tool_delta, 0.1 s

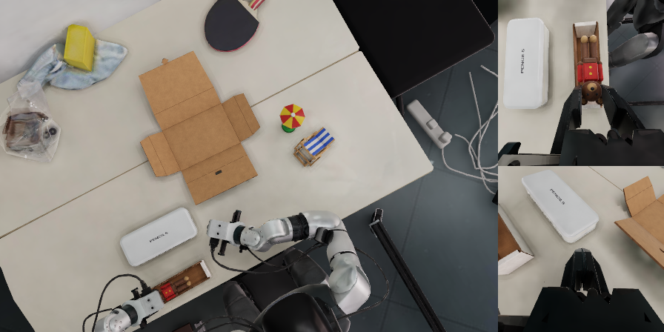R -103 1301 12, -76 63 18, 22 0 97, 0. L -236 1273 -168, 48 84 27, 47 1 -88, 27. Camera 1354, 0 99 14, 100 0 0

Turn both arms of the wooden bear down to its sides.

R500499500501500500500 L497500504500500500489
